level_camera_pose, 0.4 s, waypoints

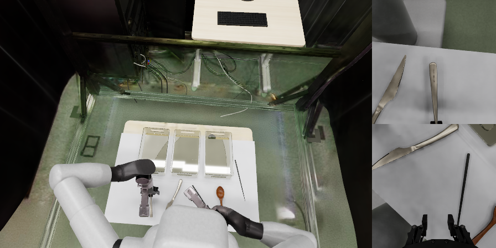R 77 1205 136, -20 95 23, 76 0 65, 35. L -171 1242 224, 1 98 -20, -100 0 -6, 5. Camera 1292, 1 89 46, 100 -1 0
R519801284480595523576500565035 L457811306501598480400500494005

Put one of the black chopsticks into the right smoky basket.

R526805287498600502583501555036 L455818304498598480400500507000
